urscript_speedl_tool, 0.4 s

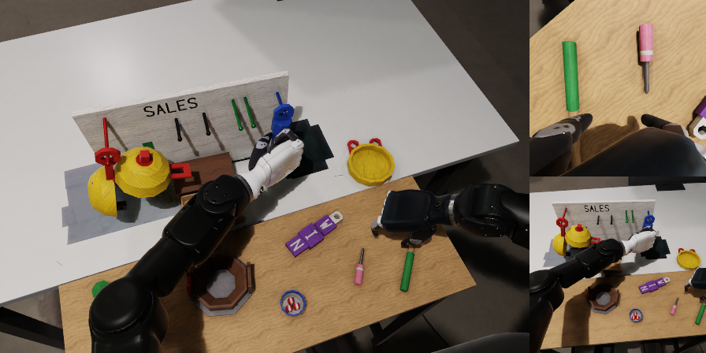R 250 809 326, -11 97 -22, -94 -4 33, 47, tips -31 77 171, -33 142 178, -32 98 117, -52 101 114, -69 103 109. L 28 713 511, -1 20 98, 100 9 -1, 26, tips -7 88 173, -7 136 185, 6 98 122, 25 101 123, 44 103 122. Camera 862, 0 87 50, 100 0 0

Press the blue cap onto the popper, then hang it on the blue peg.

speedl(in_tool([0.000, 0.000, 0.000, 0.00, 0.00, 0.00]), a=5) # right
rq_move(140) # right
set_thumb([0.000, 0.000, 0.000]) # right
set_index([0.000, -0.002, 0.000]) # right
set_middle([0.000, 0.000, 0.000]) # right
set_ring([0.000, 0.000, 0.000]) # right
set_little([0.000, 0.000, 0.000]) # right
speedl(in_tool([0.000, -0.005, 0.022, 0.00, 0.05, -0.01]), a=5) # left
rq_move(255) # left
set_thumb([0.000, 0.000, 0.000]) # left
set_index([0.000, 0.000, 0.000]) # left
set_middle([0.000, 0.000, 0.000]) # left
set_ring([0.000, 0.000, 0.000]) # left
set_little([0.000, 0.000, 0.000]) # left
